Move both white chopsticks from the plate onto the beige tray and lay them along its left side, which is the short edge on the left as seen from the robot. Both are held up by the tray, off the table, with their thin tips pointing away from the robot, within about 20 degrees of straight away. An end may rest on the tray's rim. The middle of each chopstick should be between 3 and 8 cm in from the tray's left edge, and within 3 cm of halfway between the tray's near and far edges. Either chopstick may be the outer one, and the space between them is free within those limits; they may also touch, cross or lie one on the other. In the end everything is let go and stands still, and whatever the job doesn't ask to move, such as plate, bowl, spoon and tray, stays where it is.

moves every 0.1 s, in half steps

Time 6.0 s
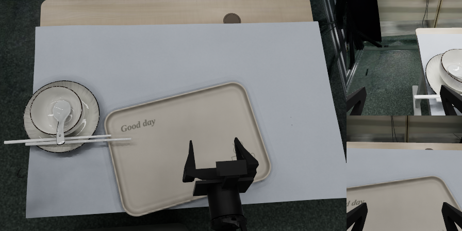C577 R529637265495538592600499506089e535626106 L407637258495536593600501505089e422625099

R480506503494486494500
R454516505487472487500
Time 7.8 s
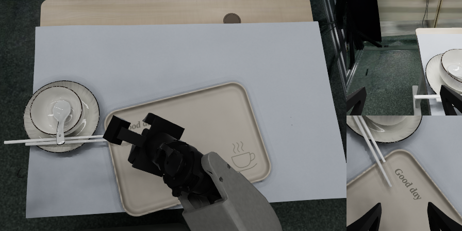C577 R489648269459585534539482590054e577623166 L407637258495536593600501505089e422625099

R431514508479460481493e479484619
R443506519483462479500e487472625
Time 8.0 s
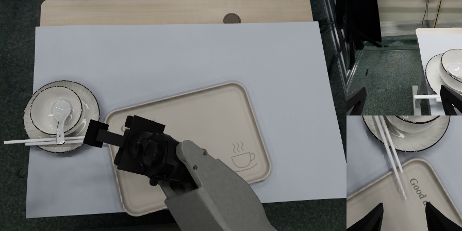C577 R483650267460588523527487595049e575622175 L407637258495536593600501505089e422625099

R469502524491476485500e487480585
R469504520491476485500e481480581
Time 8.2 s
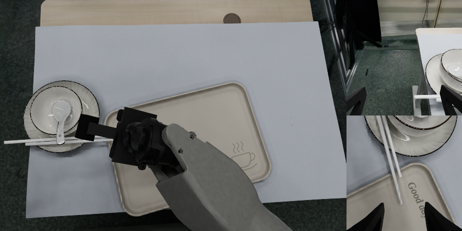C577 R481649270463591518519489598048e574620183 L407637258495536593600501505089e422625099

R467506512491476487500
R465506508489478489500
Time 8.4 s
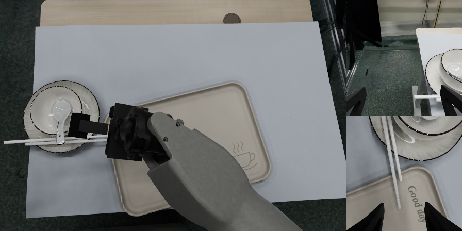C577 R478651270466593511510492599048e573619189 L407637258495536593600501505089e422625099

R478500507494488496500
R483500511496490496491e469506518
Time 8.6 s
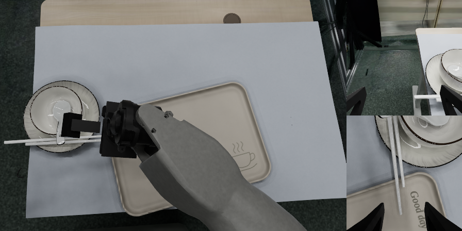C577 R476651271468594508506493600046e571618193 L407637258495536593600501505089e422625099

R484504505494490494491e465508514
R474510497492488496495
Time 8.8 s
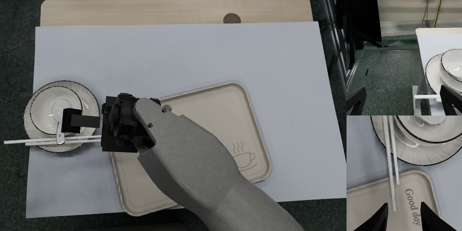C577 R476651272470595506503494600039e568618194 L407637258495536593600501505089e422625099

R470510492492488498500
R480504501494490496500
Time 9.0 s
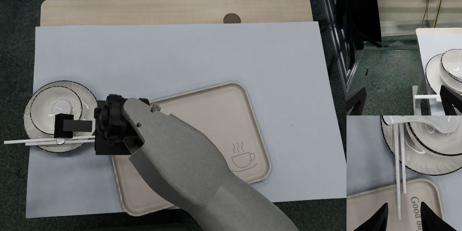C577 R473652270470595503498497600039e567618196 L407637258495536593600501505089e422625099

R482502505494490494500
R486500505496492496500
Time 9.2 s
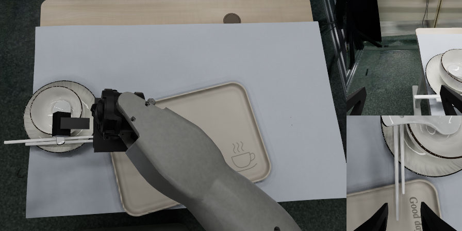C577 R472652272472596501496498600039e566617198 L407637258495536593600501505089e422625099

R490500503
R492502498
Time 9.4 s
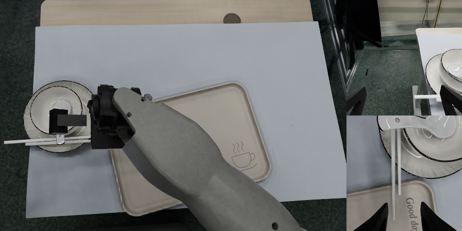C577 R471651273472596501495497600039e565617200 L407637258495536593600501505089e422625099

R496506494
R496506494
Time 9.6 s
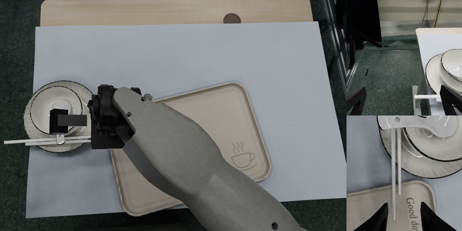C577 R472651273473596501495498600039e565617200 L407637258495536593600501505089e422625099

R496504496
R496502498
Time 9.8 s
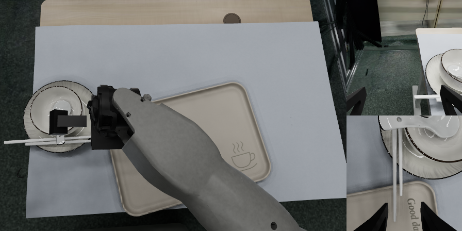C577 R471652272473596500494498600039e565617200 L407637258495536593600501505089e422625099

hold
hold
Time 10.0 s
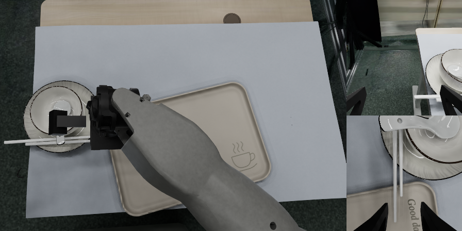C577 R471652272473596500494498600039e565617200 L407637258495536593600501505089e422625099

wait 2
R496518494500500500494
R491536489500500500494
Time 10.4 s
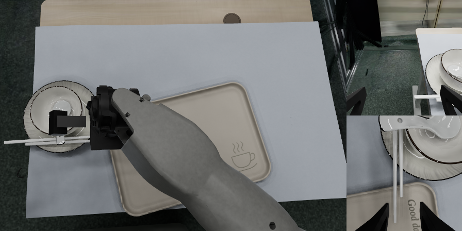C577 R471653272473596500494498600035e565617199 L407637258495536593600501505089e422625099

R487548483
R485552479
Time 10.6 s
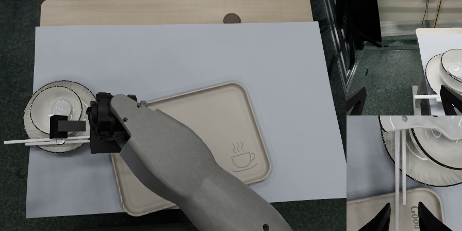C577 R469658270473596500494499600033e563619197 L407637258495536593600501505089e422625099

R487546485
R490540495
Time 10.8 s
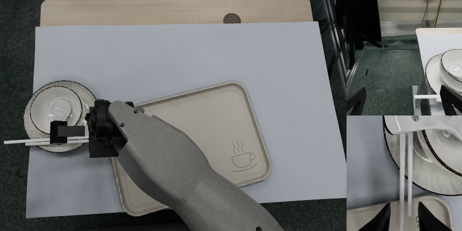C577 R468661269473596499494499600033e562620196 L407637258495536593600501505089e422625099

R494530500500502500494e475518479
R496522502500502500494e477518481
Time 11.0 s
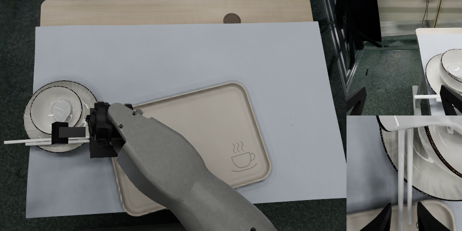C577 R468665269473596500494499600029e560622194 L407637258495536593600501505089e422625099

R494512498500502500469
R496504496500500500473
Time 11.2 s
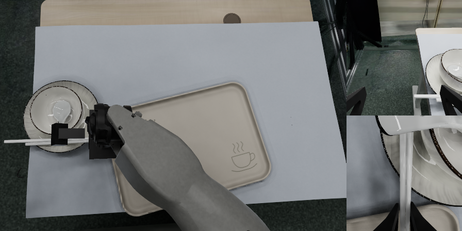C577 R467666268473596499495500600011e558623192 L407637258495536593600501505089e422625099

R500498502500500500487
R502498504502500500492
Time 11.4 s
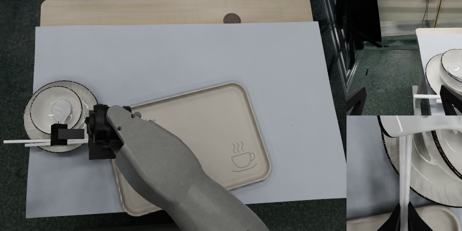C577 R467667268473596499494500600008e558623192 L407637258495536593600501505089e422625099

R502498502502500500492
R502498502500500500492
R502488500500496500492
R502476498500492500492
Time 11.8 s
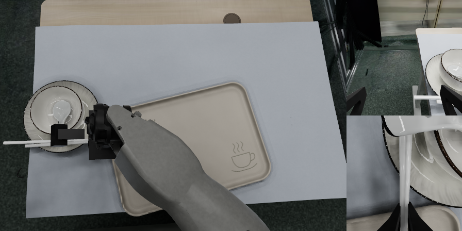C577 R467666268473596498493500600008e559622193 L407637258495536593600501505089e422625099

R510472497502478500492
R516472495502466500492
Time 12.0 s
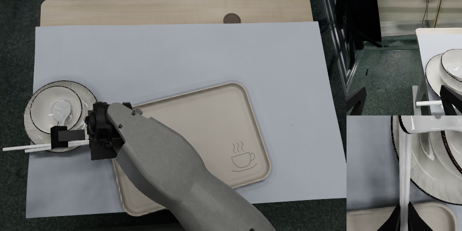C577 R468664267473596496484500599008e561621195 L407637258495536593600501505089e422625099

R520480497502470500492
R520486501502478500492
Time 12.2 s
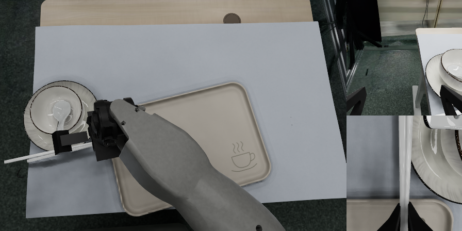C577 R470662267474596494474499597008e563619196 L407637258495536593600501505089e422625099

R516492499500480500492
R514494497500480500492e529474526
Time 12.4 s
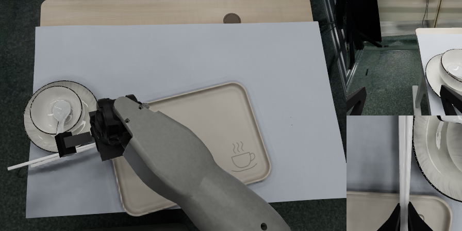C577 R471662267474596492469500595008e564619197 L407637258495536593600501505089e422625099

R508494500500488500492e523478521
R512494509
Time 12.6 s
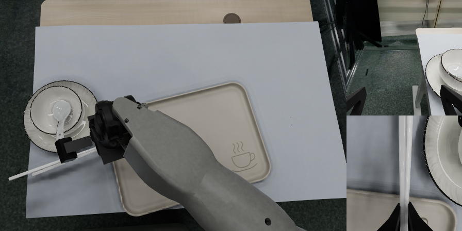C577 R472662265475596489464501593008e567616200 L407637258495536593600501505089e422625099

R507492514
hold
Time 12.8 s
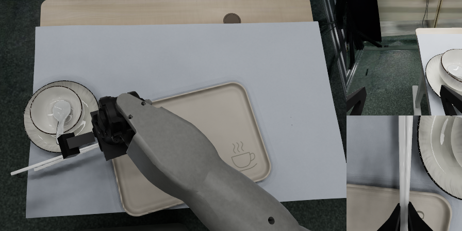C577 R473661267475596490464500593008e567616200 L407637258495536593600501505089e422625099

hold
hold
R502500502500484500492
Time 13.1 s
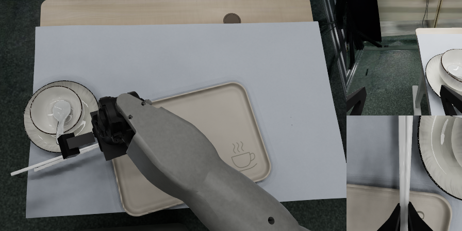C577 R473661267475596490464500593008e567616200 L407637258495536593600501505089e422625099

R506498506500468500492
R507496512500460500492
